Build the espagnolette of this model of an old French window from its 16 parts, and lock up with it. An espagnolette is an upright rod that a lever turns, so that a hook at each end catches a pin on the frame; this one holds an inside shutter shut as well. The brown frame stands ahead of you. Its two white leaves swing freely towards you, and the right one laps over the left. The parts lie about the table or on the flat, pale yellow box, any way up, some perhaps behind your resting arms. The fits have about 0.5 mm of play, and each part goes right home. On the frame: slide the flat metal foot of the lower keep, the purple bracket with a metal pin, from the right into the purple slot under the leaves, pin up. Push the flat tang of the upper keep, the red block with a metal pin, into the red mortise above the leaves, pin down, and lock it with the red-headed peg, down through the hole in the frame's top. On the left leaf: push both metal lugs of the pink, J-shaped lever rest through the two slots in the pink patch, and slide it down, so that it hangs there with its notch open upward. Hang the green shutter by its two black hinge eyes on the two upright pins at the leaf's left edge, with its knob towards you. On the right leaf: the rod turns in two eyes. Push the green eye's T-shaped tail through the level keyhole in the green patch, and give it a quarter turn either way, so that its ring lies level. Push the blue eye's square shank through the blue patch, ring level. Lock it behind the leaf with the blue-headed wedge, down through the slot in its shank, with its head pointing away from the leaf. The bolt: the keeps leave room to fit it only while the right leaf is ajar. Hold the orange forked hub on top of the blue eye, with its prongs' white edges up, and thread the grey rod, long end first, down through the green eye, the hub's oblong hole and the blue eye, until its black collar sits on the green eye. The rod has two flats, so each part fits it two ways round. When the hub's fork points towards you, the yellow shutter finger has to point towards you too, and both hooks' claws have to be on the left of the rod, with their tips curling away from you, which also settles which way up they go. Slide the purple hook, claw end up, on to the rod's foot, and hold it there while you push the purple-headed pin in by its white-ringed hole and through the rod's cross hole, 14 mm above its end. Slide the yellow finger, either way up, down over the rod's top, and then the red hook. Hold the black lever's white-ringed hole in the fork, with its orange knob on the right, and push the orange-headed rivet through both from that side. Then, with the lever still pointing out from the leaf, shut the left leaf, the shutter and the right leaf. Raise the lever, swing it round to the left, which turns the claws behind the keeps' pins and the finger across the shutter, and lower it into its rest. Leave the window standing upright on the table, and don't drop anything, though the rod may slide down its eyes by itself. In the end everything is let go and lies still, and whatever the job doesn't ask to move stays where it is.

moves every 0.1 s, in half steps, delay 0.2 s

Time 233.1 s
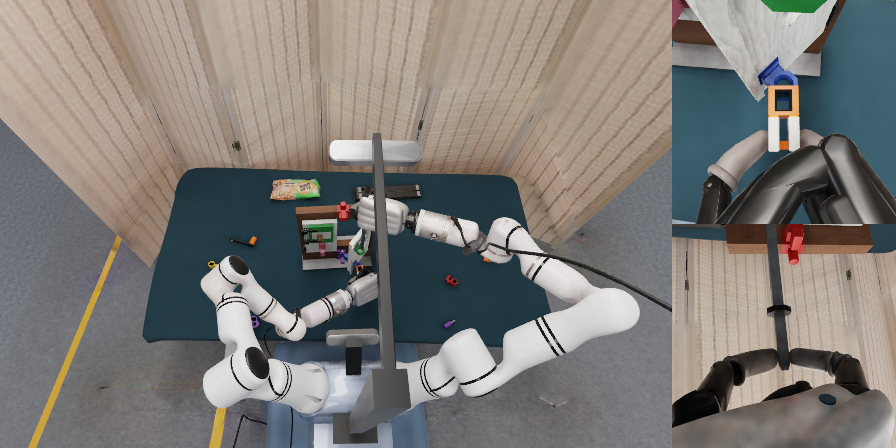C560 R522690381479550584402491481009e619658303 L523778368496587548599498513021e438712344

R500506500 L499498514
R500506500 L499498514
R499506499 L498496515
R500504497 L499496514503500500490
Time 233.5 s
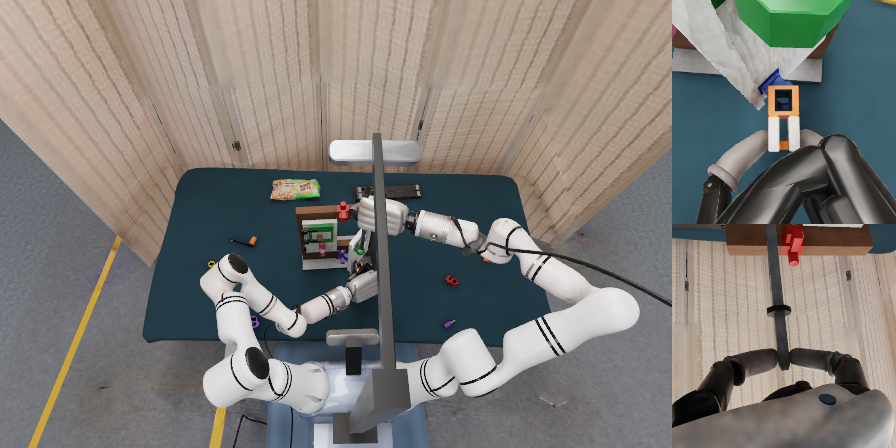C560 R522691381479550584402491481009e620659303 L523778371495587548599498514021e438711344

R500504497 L501500507
R500506497 L501504501
R500508500
R500508500 L499504501
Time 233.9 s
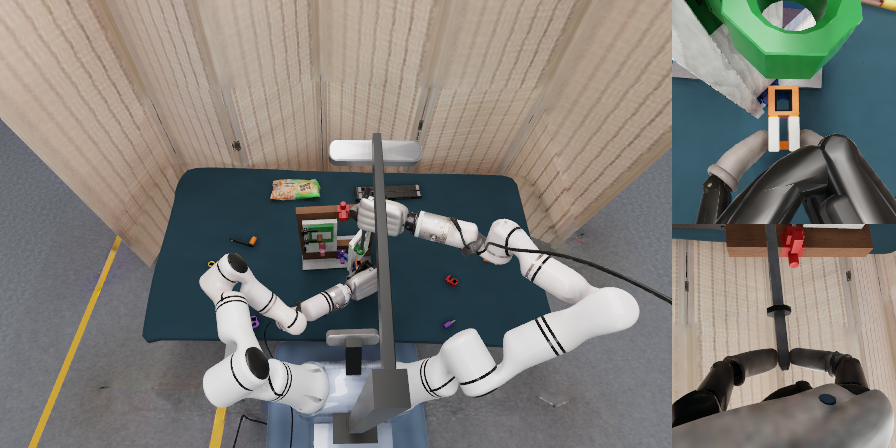C560 R522691381479550584402491481009e620659303 L523778373495587549599498513021e437711344

R500508500
R500508497
R500508497
R499508499
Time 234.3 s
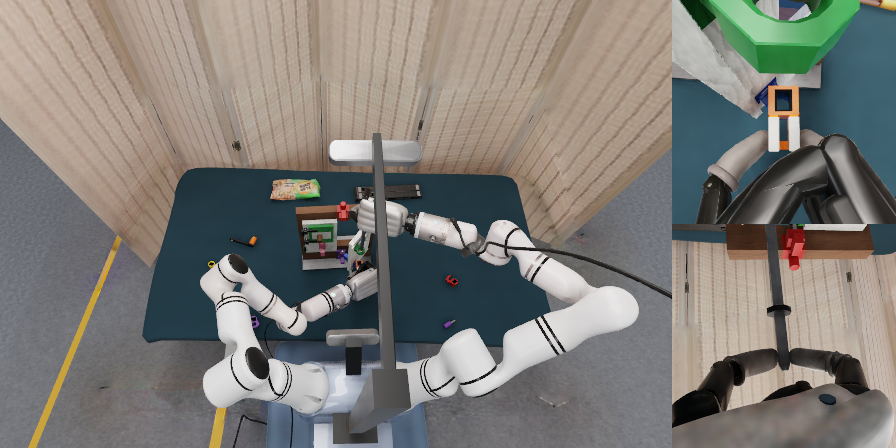C560 R522693381479550584402491481009e620660304 L523779373495587550599498513021e438711344

R500512500
R499514499
R500516497
R501510499
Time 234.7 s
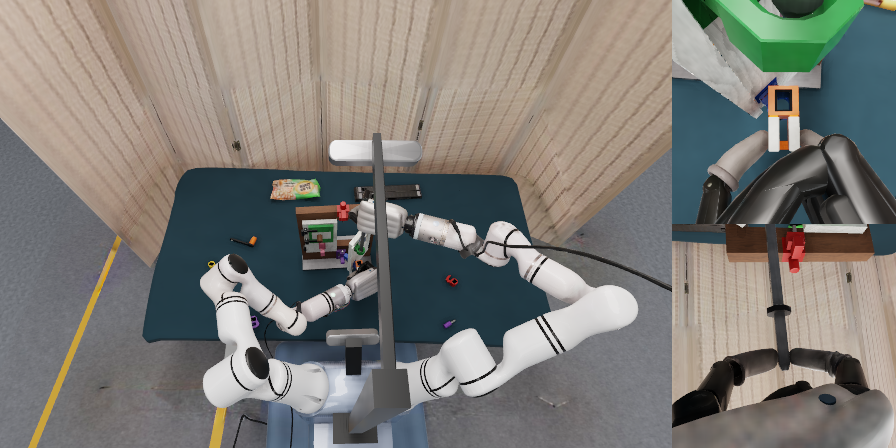C560 R521694381479550584402490481009e621662305 L523779373495587550599498513021e438711344

R501512499
R501514499
R501516499
R503512500
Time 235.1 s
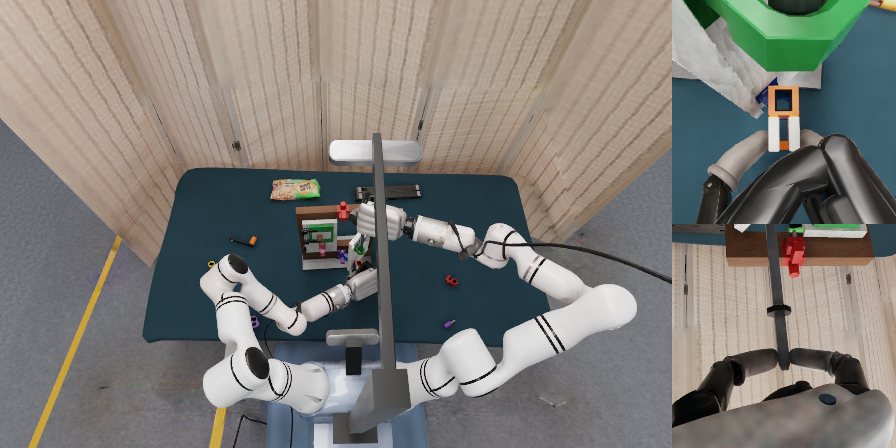C560 R521696380479549584402491481009e622663305 L523779373495587550599498513021e438711344

R503512500
R501514499
R501516499
R501512499
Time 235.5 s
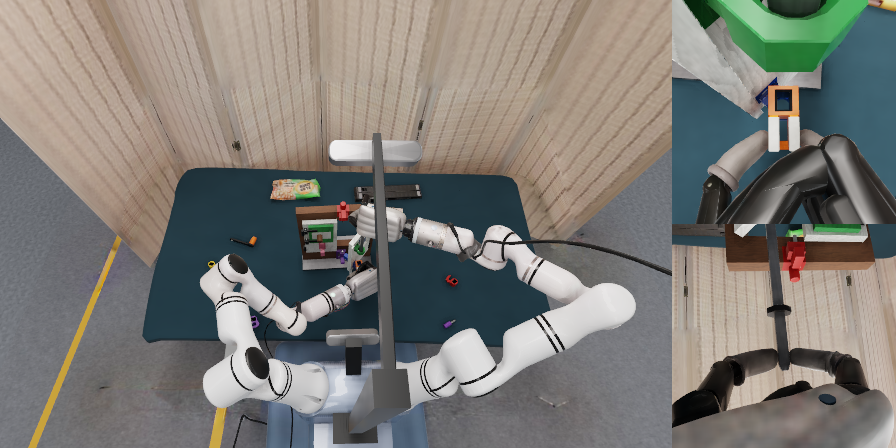C560 R521698380479549584402491481009e623665306 L523779373495587550599498513021e438711344

R501512501
R501514501
R501514499
R500510497
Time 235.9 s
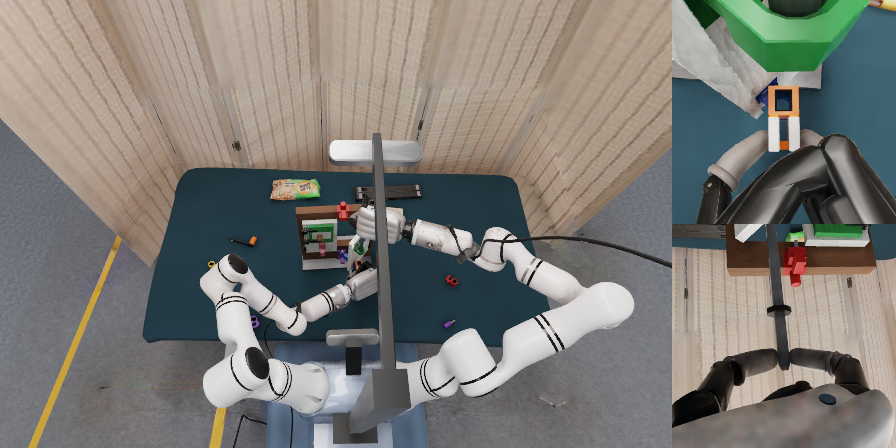C560 R522700381479550584402490481009e623667307 L523779373495587550599498513021e438711344

R501510499
R501514499
R501516499
R500510500
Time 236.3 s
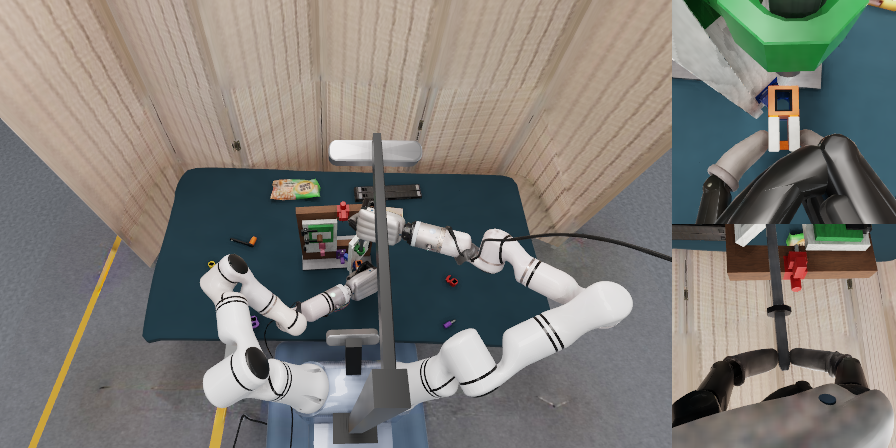C560 R521702381479550584402491481009e624669308 L523779373495587550599498513021e438711344

R500510500
R501514499
R500514497
R501510499
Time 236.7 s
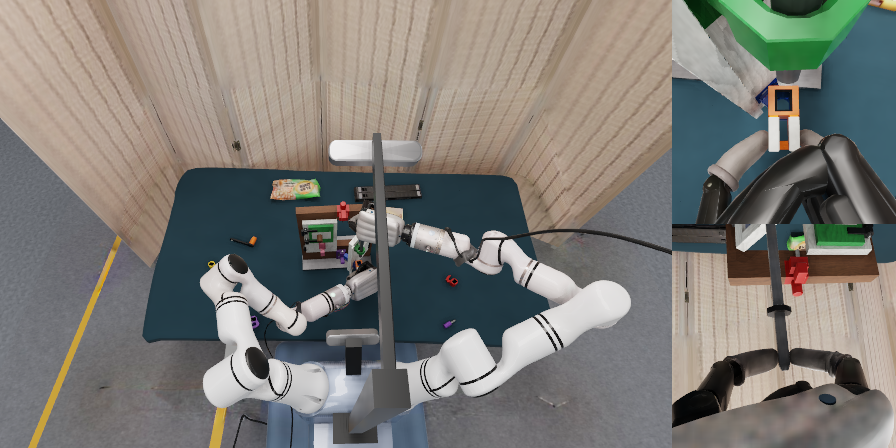C560 R522704381479550584402491481009e624671309 L523779373495587550599498513021e438711344

R501510499
R501514499
R500516500
R500510500
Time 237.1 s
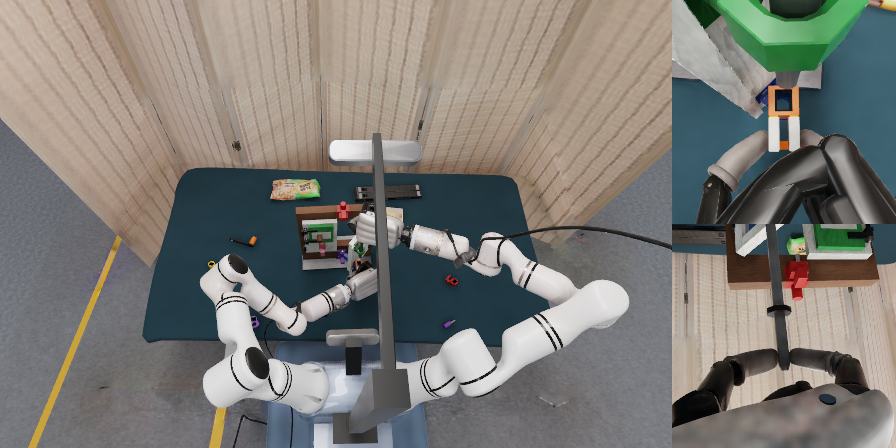C560 R521706381479550584402491481009e625672309 L523779373495587550599498513021e438711344

R500510497
R500512497
R501514499
R501510499
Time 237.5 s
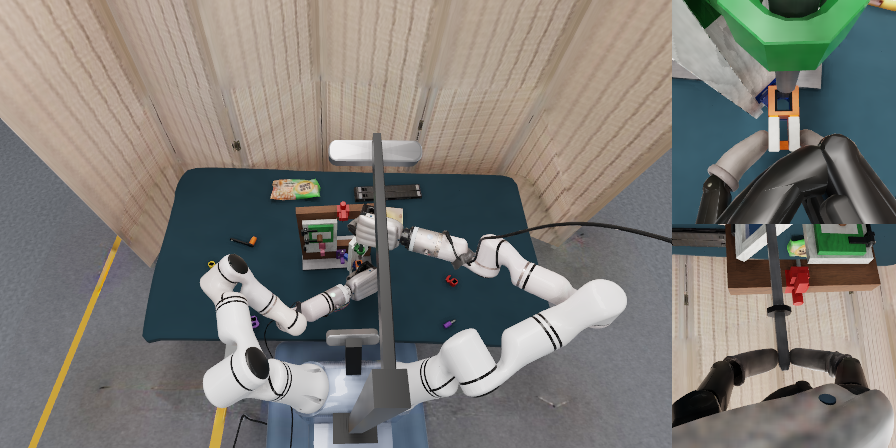C560 R521708381479550584402491481009e625674310 L523779373495587550599498513021e438711344

R501510499
R501514499
R500516500
R500510500
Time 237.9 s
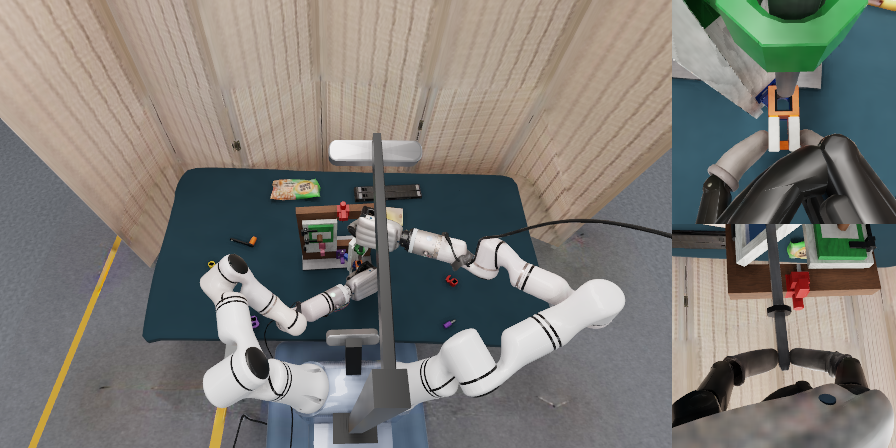C560 R521710381479550584402491481009e626676310 L523779373495587550599498514021e438711344

R500508497
R500512497
R501516499
R501510499
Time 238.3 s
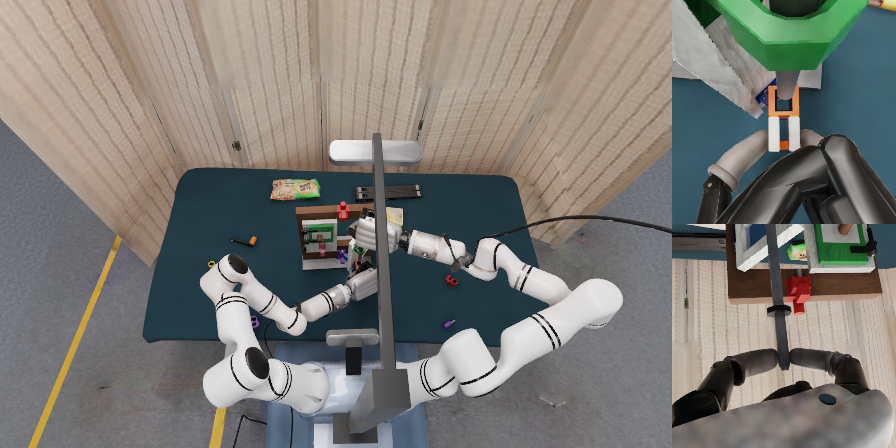C560 R521712381479550584402491481009e626678311 L523779373495587550599498514021e438711344

R501504499
R501504499
hold
hold
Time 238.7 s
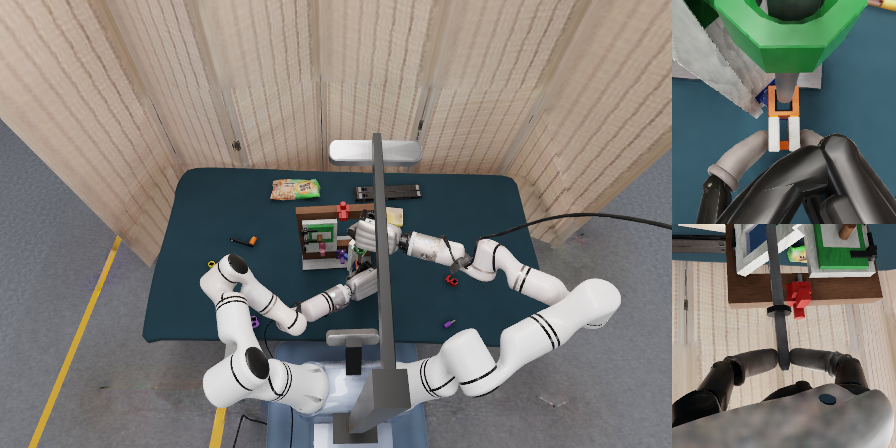C560 R521714381479550584402491481009e627680311 L523779373495587550599498514021e438711344

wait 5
R500506500
R500510500 L500498500
R500508500
R500506500
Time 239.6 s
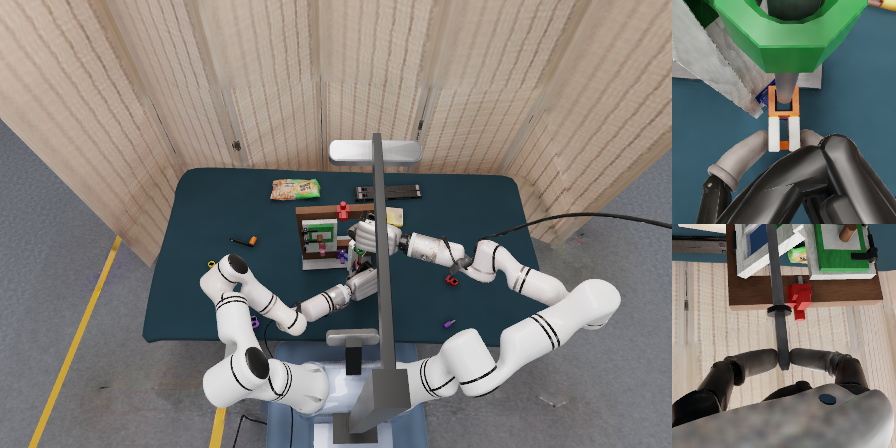C560 R522715380479550584402491481009e627680311 L523779373495587549599498514021e437711344

R500506500
R500506500
R500506500
R500506500
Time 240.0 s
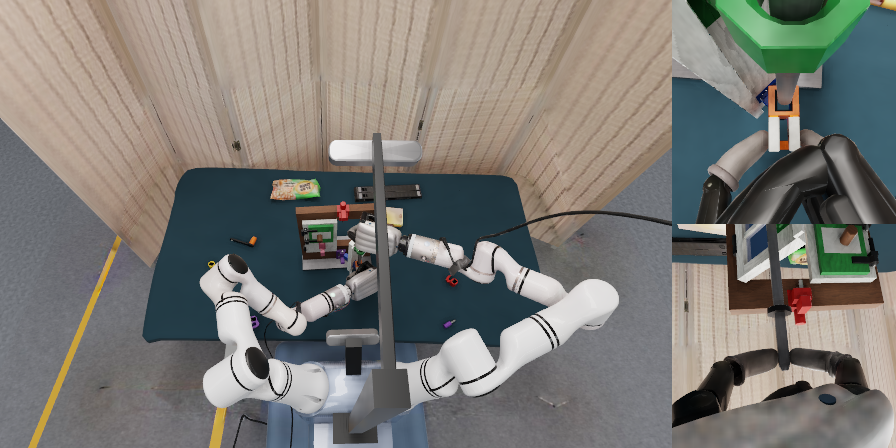C560 R522716380479550584402491481009e627682312 L523779373495587549599498514021e437711344

R501506501
R501510501
R501512501
R503516503
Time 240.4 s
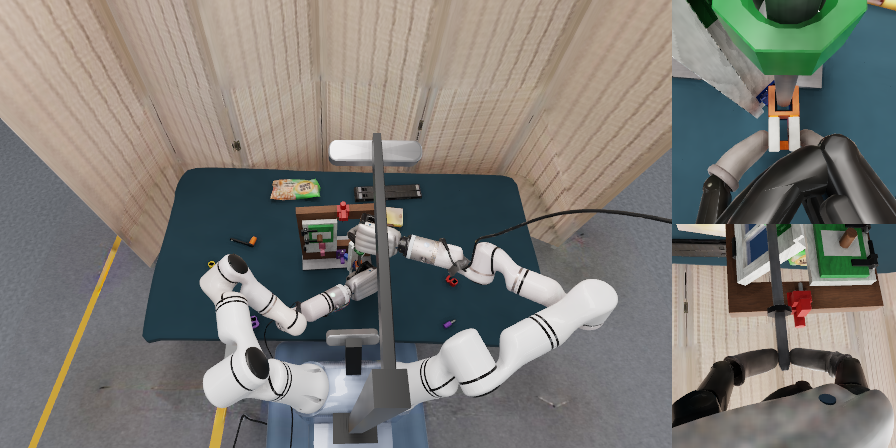C560 R521717380479550584402491481009e627683312 L523779373495587549599498514021e437711344

R503514503
R503512503 L503500500501500499521
R501510501 L503500500501500499521
R501510501 L500498500500500500517
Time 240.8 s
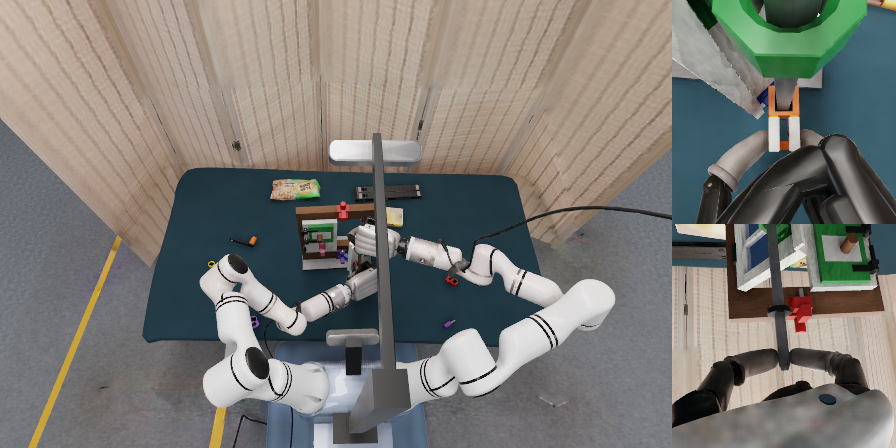C560 R521719380479550584402491481009e627685312 L523779373495587549599498514021e437711344

R500508503 L500496503500500500505
R500506503 L501494504
R500506503 L503494503
R500504503 L503494503
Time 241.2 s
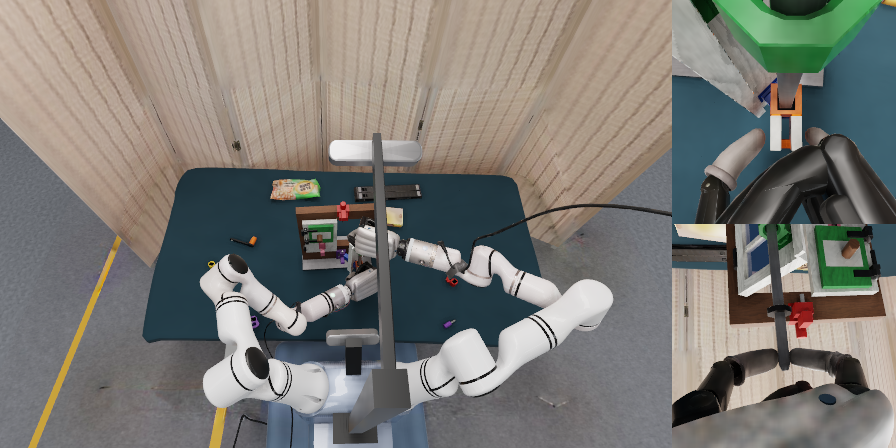C560 R521721380479550584402491481009e627686313 L523779372495587549599499514032e438711344

R501504501 L503494503
R501504501 L503494503
R500508500 L503494503
R499512501 L501494501
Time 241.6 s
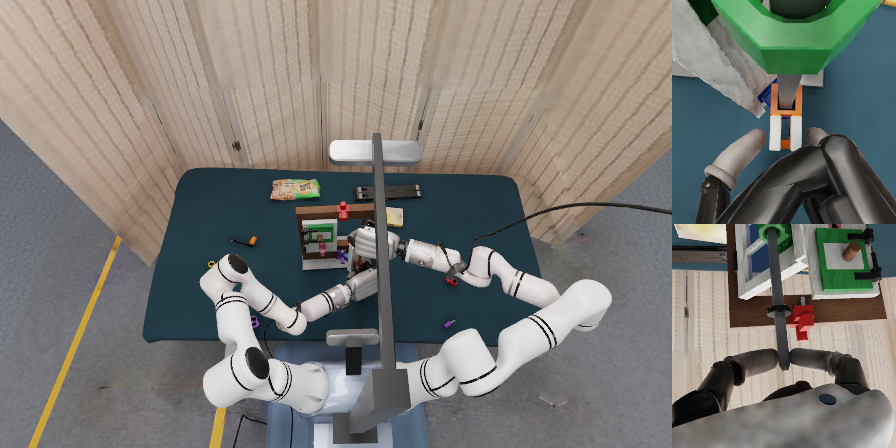C560 R522723380479550584402491481009e628688313 L523779372495587549599499514032e438711344

R500512503 L501494501
R500506503 L501496501
R501506501 L503496503
R501510501 L503496503
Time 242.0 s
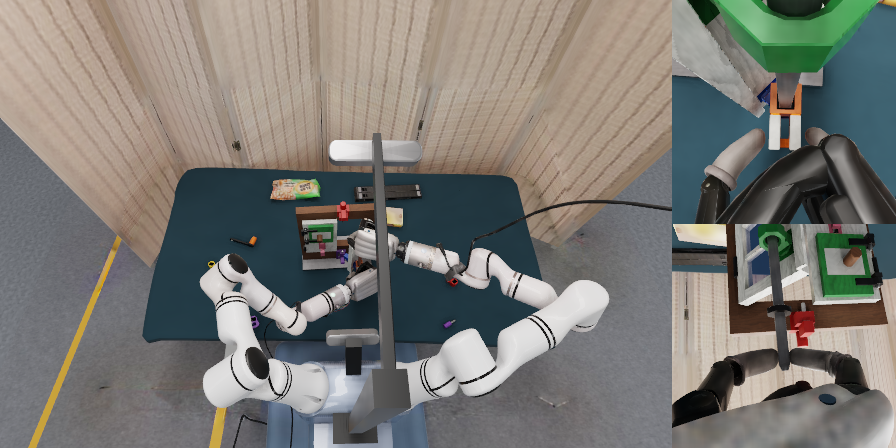C560 R521725380479550584402491481009e628690313 L523779372495587549599499513032e438711344

R501514501 L501496501
R500508503 L500496503
R500506503 L500496503
R499510501 L500496503
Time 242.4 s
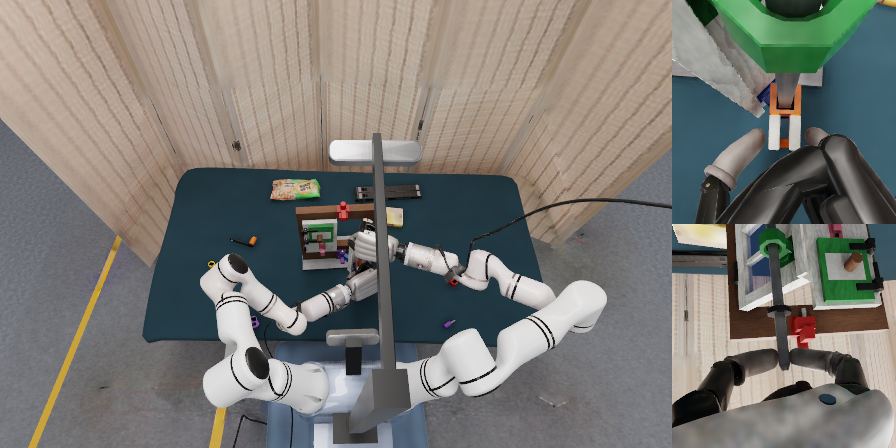C560 R522727380479550584402491481009e628692313 L523779372495587549599499513032e438711344

R500512500 L500496503
R501506501 L501496501
R501506501
R500510503
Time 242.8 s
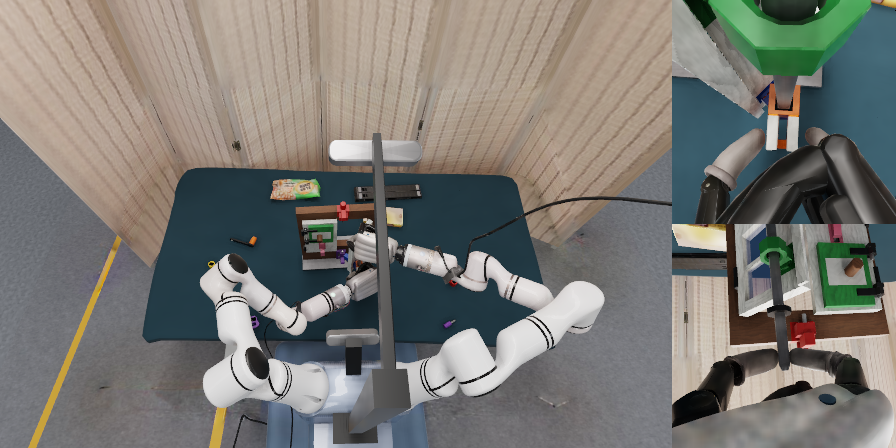C560 R521729380479550584402491481009e628693314 L523779373495587549599498513032e438711344

R500514503
R500508500
R500506500
R500508500
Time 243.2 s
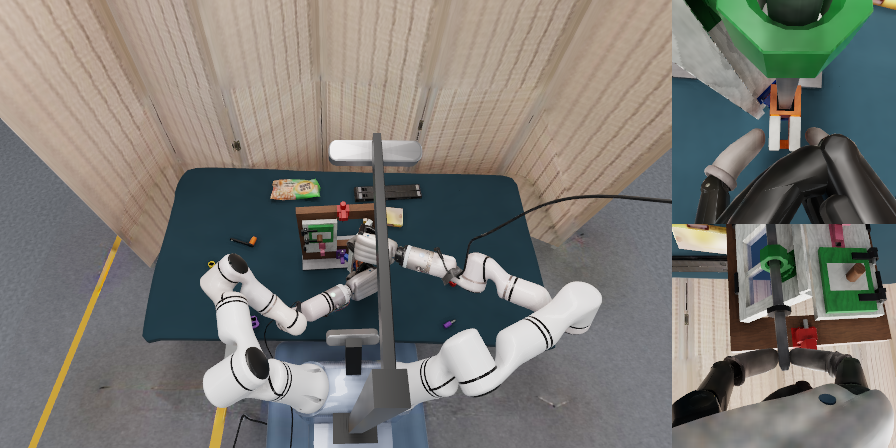C560 R521731380479550584402491481009e628695314 L523779373495587549599498514032e438711344

R500512503
R500508503
R500506500
R500508500
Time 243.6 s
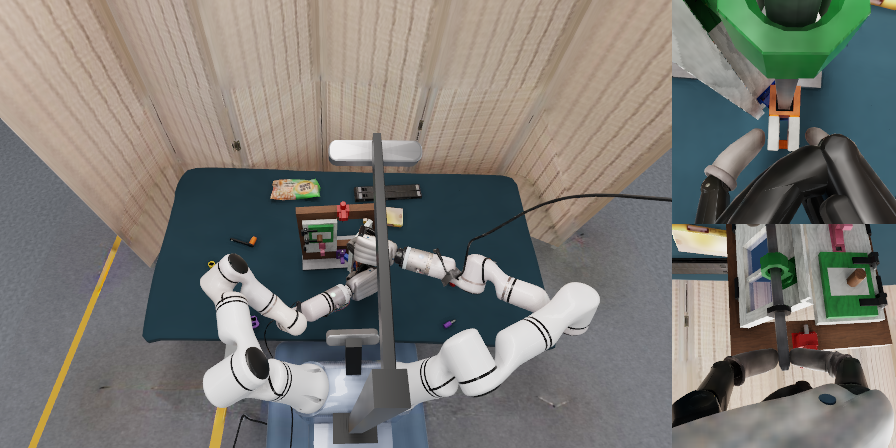C560 R522733380479550584402491481009e628696314 L523779373495587549599498514032e438711344

R500512500
R500508503
R500508503
R500510503
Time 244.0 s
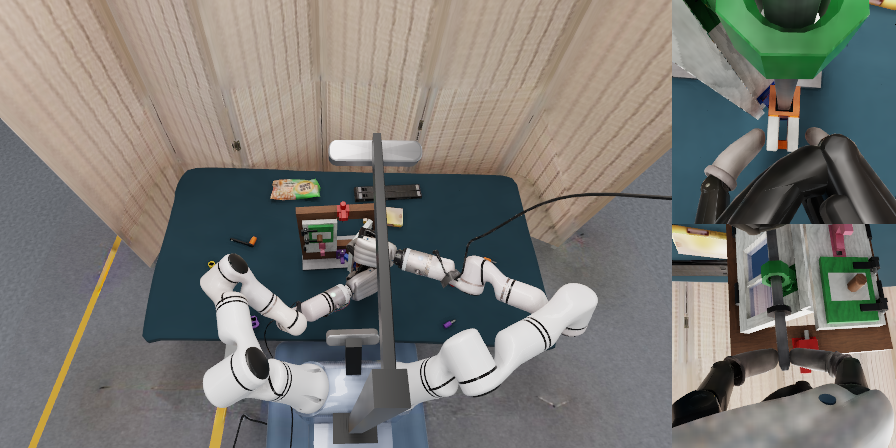C560 R521735380479550584402491481009e628698314 L523779373495587549599498514032e438711344

R500510500
R500506500
R500508500
R500510503
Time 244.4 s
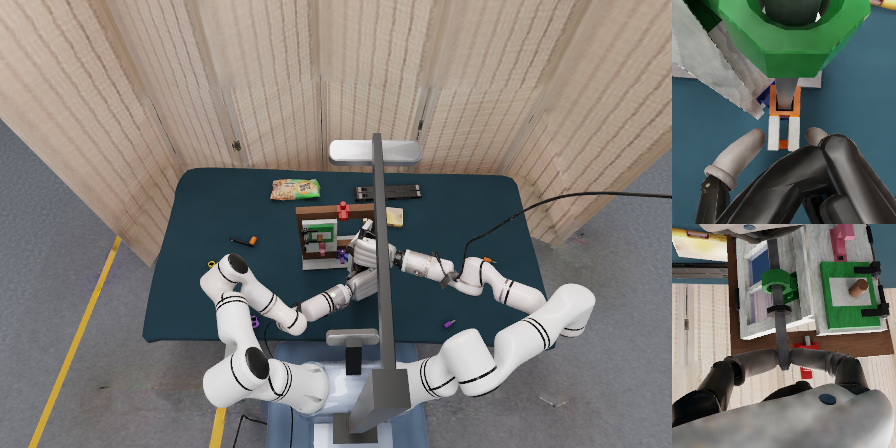C560 R521737380479550584402491481009e627700314 L523779373495587549599498514032e438711344

R500512503
R499506501
R500506500
R500510500
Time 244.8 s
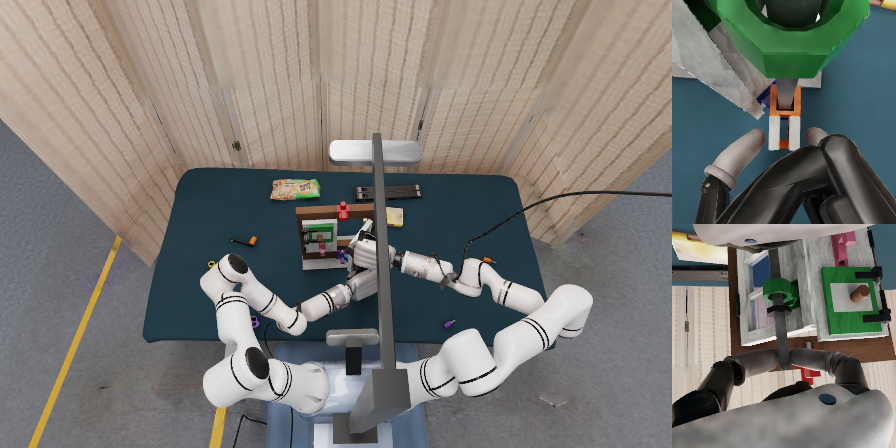C560 R521739380479550584402491481009e627701314 L523779373495587549599498514032e438711344

R501512501
R501508501
hold
hold
